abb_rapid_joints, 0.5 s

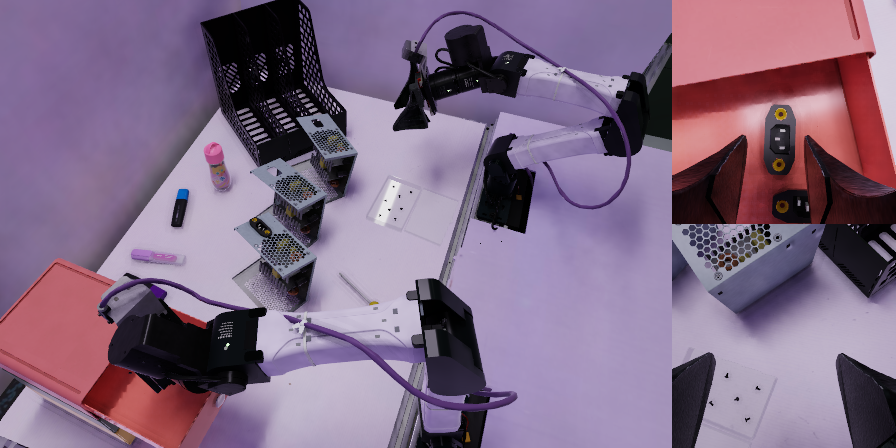R joints -9 40 35 -21 -24 -3, 266 -278 188, 87 28 -40, 24 -96 -13, 82. L joints 21 96 85 -28 30 21, 449 402 220, 81 -21 -55, -25 -97 1, 38. Camera 84 595 942, 21 -57 -80, -94 -35 0
T_ROB_R: MoveAbsJ [-9.1,40.5,35.4,-21.2,-24.3,-2.9], vmax, fine, tool0;
T_ROB_R: g_MoveTo 82.4;
T_ROB_L: MoveAbsJ [21.1,95.8,84.7,-28.2,29.6,21.0], vmax, fine, tool0;
T_ROB_L: g_MoveTo 38.0;

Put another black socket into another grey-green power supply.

T_ROB_L: MoveAbsJ [21.7,94.7,82.7,-26.2,32.3,21.9], vmax, fine, tool0;
T_ROB_L: g_MoveTo 38.2;
